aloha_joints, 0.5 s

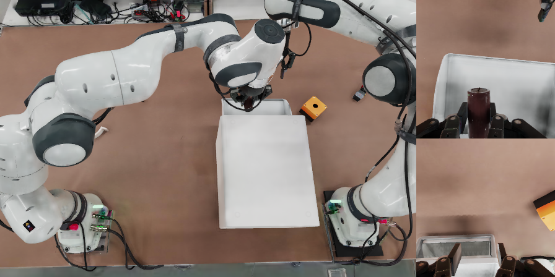R joints 10 38 16 -78 6 83 24, 496 -257 186, -59 -1 -81, 1 -100 0, 50. L joints -48 34 -24 -73 17 106 -77, 330 -121 276, 8 1 -100, 8 -100 0, 29. Camera -95 12 1038, 36 1 -93, -2 -100 -2
[-0.843, 0.601, -0.411, -1.267, 0.303, 1.848, -1.341, 0.35, 0.178, 0.658, 0.282, -1.369, 0.097, 1.446, 0.423, 0.59]

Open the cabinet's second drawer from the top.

[-0.896, 0.798, -0.389, -1.084, 0.369, 1.871, -1.273, 0.00, 0.178, 0.658, 0.282, -1.369, 0.097, 1.446, 0.423, 0.59]
